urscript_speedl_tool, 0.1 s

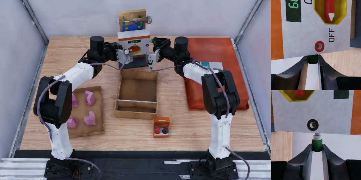R 88 773 740, -74 20 65, -4 -97 25, 17. L -104 771 713, 57 37 74, 6 87 -49, 17. Camera 947, -1 86 51, 100 1 0

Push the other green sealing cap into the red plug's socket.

speedl(in_tool([0.033, 0.001, 0.023, 0.00, -0.03, 0.01]), a=5) # right
rq_move(255) # right
speedl(in_tool([0.057, -0.002, 0.039, 0.07, 0.05, 0.04]), a=5) # left
rq_move(255) # left
